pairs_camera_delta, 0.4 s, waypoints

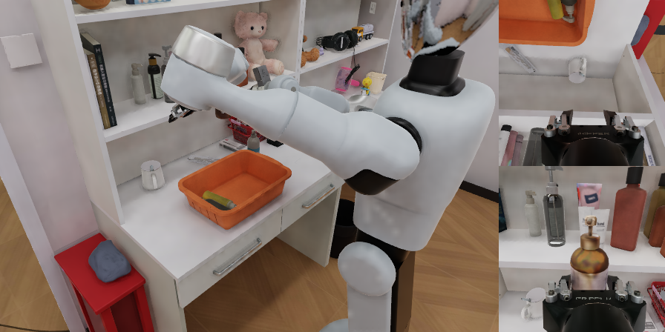R -101 -238 1279, -70 -2 71, 66 -40 64, 59. L -228 -151 1103, -58 34 74, -63 39 -68, 55. Camera 835, 0 -85 -53

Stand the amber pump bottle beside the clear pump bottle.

R: position x=-105 y=-35 z=-55 rotation rx=-0.1 ry=-6.5 rz=-3.9 grip=-23 | L: position x=+19 y=+112 z=-30 rotation rx=-16.0 ry=+4.4 rz=-16.5 grip=-2
